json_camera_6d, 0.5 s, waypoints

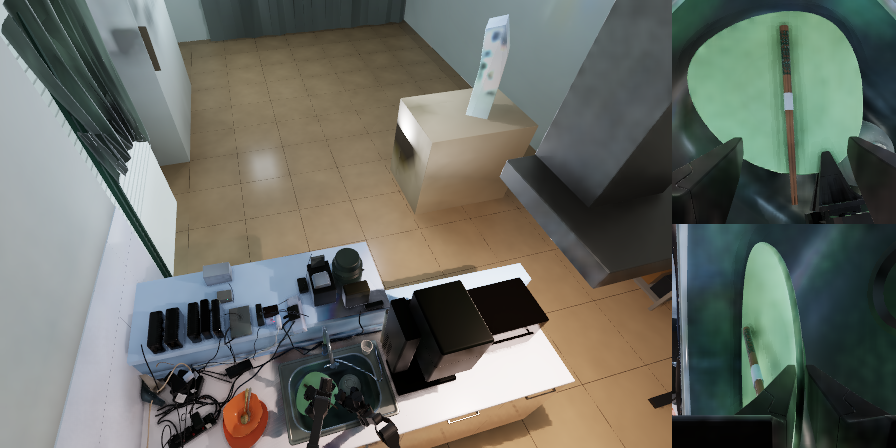R 0 949 1974, -76 -9 65, 43 68 60, 3. L -87 877 1818, -16 32 93, 57 -74 35, 55. Camera 2064, 0 -66 -75
{"right": {"position": [0.000, 0.949, 1.974], "rotation": [0.488, -0.733, 0.474, 0.433, 0.675, 0.597], "gripper": 0.003}, "left": {"position": [-0.087, 0.877, 1.818], "rotation": [-0.804, -0.592, 0.059, 0.572, -0.741, 0.352], "gripper": 0.055}}

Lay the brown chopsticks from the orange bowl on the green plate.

{"right": {"position": [0.006, 0.990, 2.023], "rotation": [0.416, -0.767, 0.489, 0.614, 0.634, 0.471], "gripper": 0.000}, "left": {"position": [-0.087, 0.877, 1.818], "rotation": [-0.804, -0.592, 0.058, 0.571, -0.742, 0.351], "gripper": 0.056}}
